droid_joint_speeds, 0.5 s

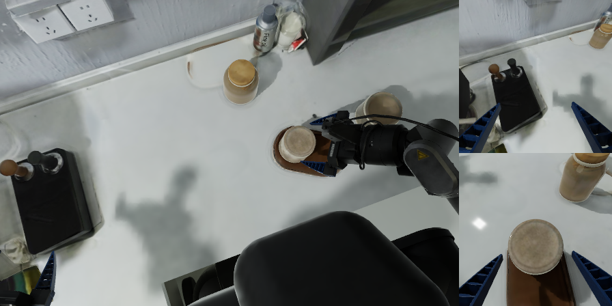R joints 20 -52 -15 -130 98 -63 47, 292 -234 87, 41 56 -71, 81 -59 0, 100. L joints 35 40 70 -128 -72 -79 -56, 246 414 262, 76 -31 -57, -38 -92 0, 101. Camera 172 30 919, 20 -7 -98, -34 -94 0

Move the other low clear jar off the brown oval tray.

[-0.12, 0.05, 0.17, 0.08, 0.12, 0.04, 0.02, 0.55, 0.00, 0.00, 0.00, 0.00, 0.00, 0.00, 0.00, 0.00]
